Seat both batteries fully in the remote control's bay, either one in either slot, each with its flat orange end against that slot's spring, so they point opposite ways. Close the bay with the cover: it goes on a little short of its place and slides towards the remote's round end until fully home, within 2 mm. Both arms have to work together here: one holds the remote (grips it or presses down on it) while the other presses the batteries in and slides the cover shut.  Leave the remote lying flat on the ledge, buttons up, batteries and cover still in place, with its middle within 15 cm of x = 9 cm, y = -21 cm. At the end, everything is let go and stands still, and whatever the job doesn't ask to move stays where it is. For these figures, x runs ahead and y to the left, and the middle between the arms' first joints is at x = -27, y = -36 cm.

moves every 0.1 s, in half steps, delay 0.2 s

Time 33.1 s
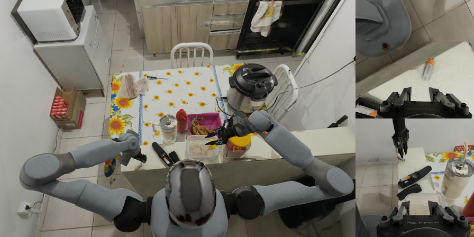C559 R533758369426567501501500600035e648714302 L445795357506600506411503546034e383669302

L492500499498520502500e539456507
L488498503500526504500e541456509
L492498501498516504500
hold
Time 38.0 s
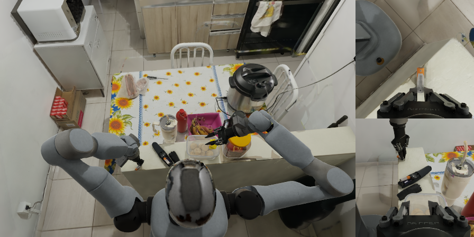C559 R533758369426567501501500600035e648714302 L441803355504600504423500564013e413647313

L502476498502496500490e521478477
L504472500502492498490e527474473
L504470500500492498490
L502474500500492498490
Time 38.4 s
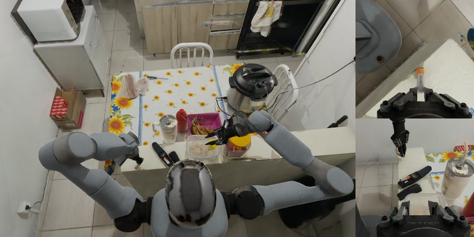C559 R533758369426567501501500600035e648714302 L442797355504600505421500562013e415644308

L511480505502488496490
L519482506503482494490e525484487
L521482506503480494490e531482488
L516486502502484496490
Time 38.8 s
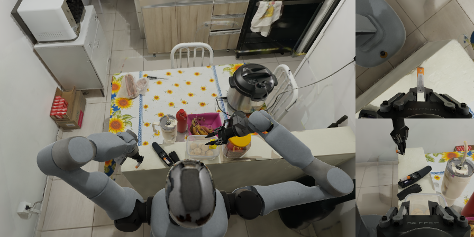C559 R533758369426567501501500600035e648714302 L444793356507600506416503554013e418641304

L519492504502484496490
L525496507501480494490
L527498507501478494490
L525500507503476494490
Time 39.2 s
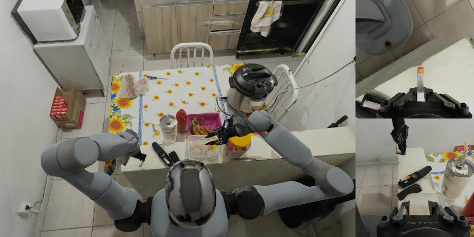C559 R533758369426567501501500600035e648714302 L449791357510599509409506541013e422639303

L527500505503474494490e494502501
L520500500502478496490e488504499
L522500499502478496490
L522500501502474496490
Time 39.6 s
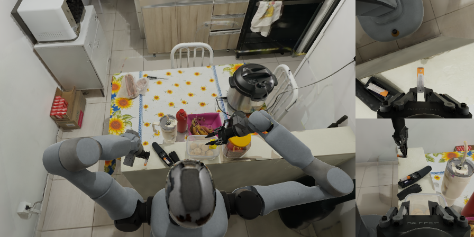C559 R533758369426567501501500600035e648714302 L453790359513598513404509526013e423639304

L516500500502480498490
L514500500502480500490e490504503
L516500500502476500490e487506506
L518500500502478500490
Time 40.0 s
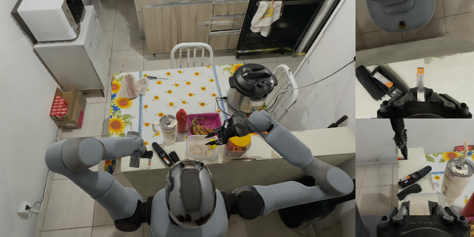C559 R533758369426567501501500600035e648714302 L457790360512598517401511509013e425638304

L514502500502480502490
L512502501502478502490e499504512
L512502499502478502490e489508511
L510500497500488502490
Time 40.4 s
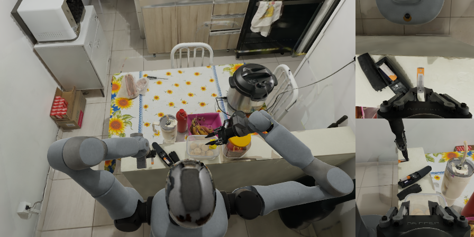C559 R533758369426567501501500600035e648714302 L460790361508597521401510489013e425638306

L507500495500488504490
L508500499502482504490e498506514
L510502499500482504490e488512520
L510502497500486502490
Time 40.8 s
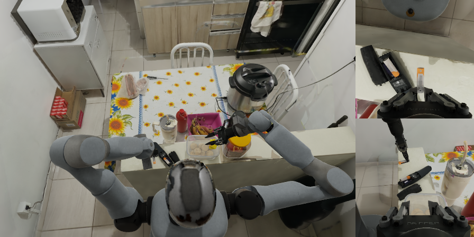C559 R533758369426567501501500600035e648714302 L462790361503597524403508477013e426639308

L508498503502484504490
L506500501501480506490
L508500501501478506490e498514531
L506498501502488504490e477518523
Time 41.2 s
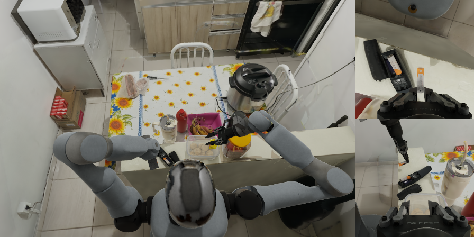C559 R533758369426567501501500600035e648714302 L463790361498597524406506466013e426640311

L510500501502486502490
L508500501503476506490
L508500501501480506490
L508498503501478506490e500520536
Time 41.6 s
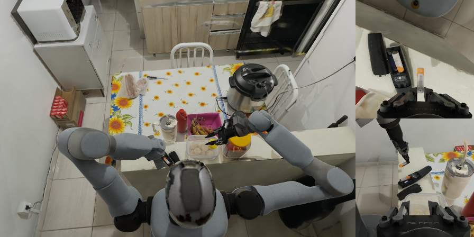C559 R533758369426567501501500600035e648714302 L464790361489596525413503450013e427643317

L506498503503472508490e503524544
L510500503502482504490
L506500501
hold
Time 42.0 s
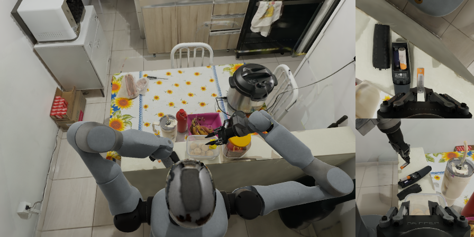C559 R533758369426567501501500600035e648714302 L465790362482595524421501438013e429645323

hold
hold
L510502503
L521504508
L526504513500502500490
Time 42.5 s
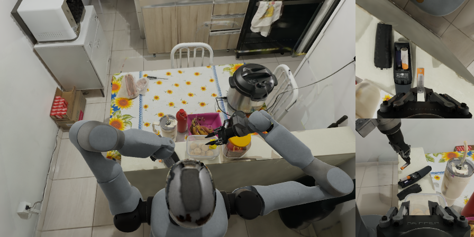C559 R533758369426567501501500600035e648714302 L467790362481595524422500437013e431646324

L526504513e505516526
L521504510e499516524
L524504511500502498490
L524502511
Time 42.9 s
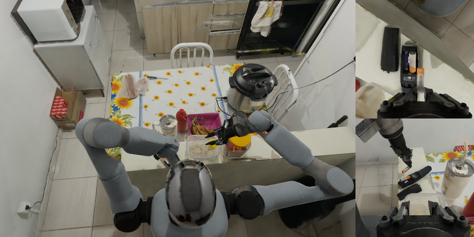C559 R533758369426567501501500600035e648714302 L471791364481595524422500438013e434647328

L524502511
L521504510498502500490
L519504510e503516522
L517502510e498518520
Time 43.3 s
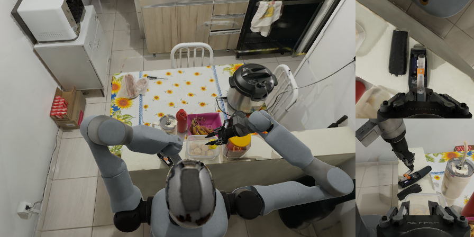C559 R533758369426567501501500600035e648714302 L476792366482595524421500439013e435649331

L513506505
L506510501
L502514500
L502512500
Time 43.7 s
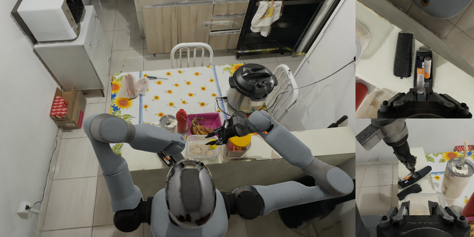C559 R533758369426567501501500600035e648714302 L478793367482596523421500439013e436651334

L500508500
L500506500e493512513
L502508500e493514513
L502510496
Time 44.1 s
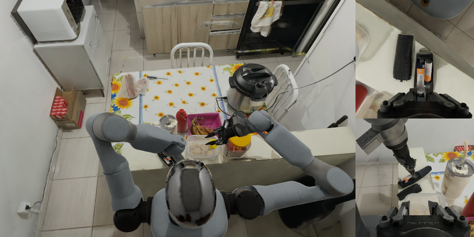C559 R533758369426567501501500600035e648714302 L479795367482595524421500439013e437653336

L502508498
L502508498
L502508496
L502508496
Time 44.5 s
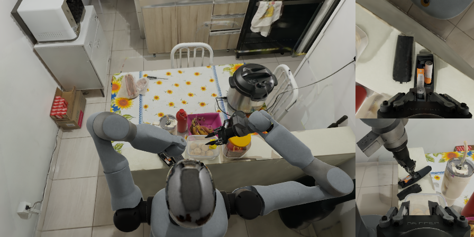C559 R533758369426567501501500600035e648714302 L479796366482596523421500439013e436655338

L501508494
L503508494
L501504494
L503502496
